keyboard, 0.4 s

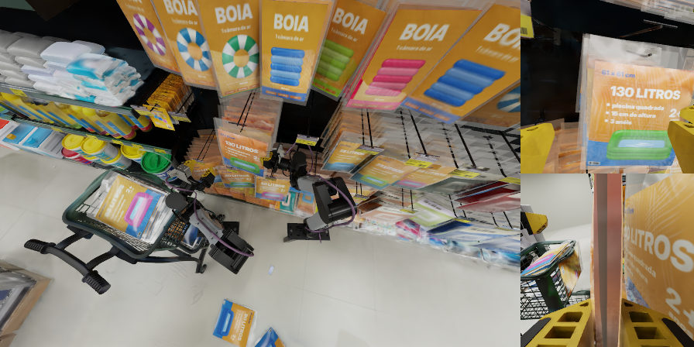R 5 680 408, -94 0 35, 34 16 93, 16. L -252 607 323, 44 -9 90, 88 -17 -44, 94. Camera 1731, -1 90 43, 100 1 0

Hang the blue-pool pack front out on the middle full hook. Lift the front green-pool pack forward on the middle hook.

R> d3 f11 w10 x15 L> x1
